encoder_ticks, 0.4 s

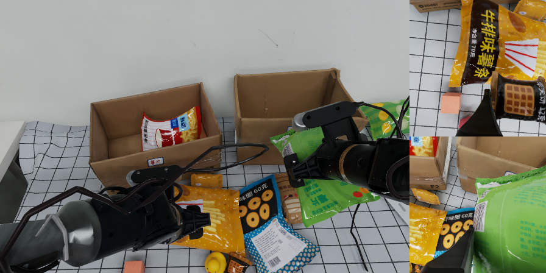R joints 36 86 -48 -49 26 58, 346 -144 225, 68 6 -73, 22 -97 12, 93. L joints -45 90 -46 28 36 -71, 265 122 138, 39 -3 -92, 7 -100 6, 63. Camera 10 50 649, 68 1 -73, -2 -100 -3
2461,3028,1497,1492,2347,2706,93,1539,3069,1525,2363,2452,1239,63

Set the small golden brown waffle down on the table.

2461,3028,1497,1492,2347,2706,91,1522,3118,1602,2366,2377,1243,59
